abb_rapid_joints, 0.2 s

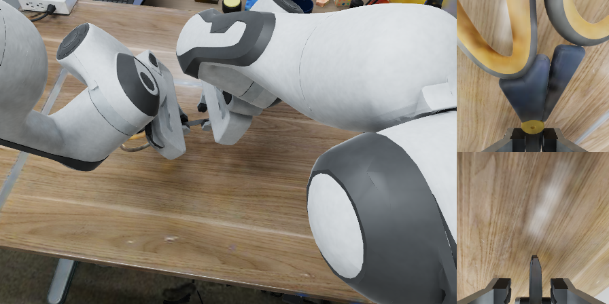R joints 18 39 9 -98 34 133 116, 583 102 125, -17 47 -87, -94 -34 0, 33. L joints 25 26 -33 -128 -40 159 -33, 563 143 117, 17 -47 -87, 94 34 -1, 13. Camera 93 -15 794, 52 7 -85, 14 -99 0
T_ROB_R: MoveAbsJ [18.2,38.6,8.5,-97.6,34.2,133.2,115.6], vmax, fine, tool0;
T_ROB_R: g_MoveTo 33.0;
T_ROB_L: MoveAbsJ [24.6,26.2,-33.0,-128.3,-39.8,158.7,-32.8], vmax, fine, tool0;
T_ROB_L: g_MoveTo 12.8;

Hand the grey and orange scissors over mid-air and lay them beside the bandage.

T_ROB_R: MoveAbsJ [18.1,38.2,8.8,-98.0,34.4,132.9,115.4], vmax, fine, tool0;
T_ROB_R: g_MoveTo 36.5;
T_ROB_L: MoveAbsJ [24.6,26.4,-32.9,-128.1,-40.2,158.9,-32.4], vmax, fine, tool0;
T_ROB_L: g_MoveTo 3.5;
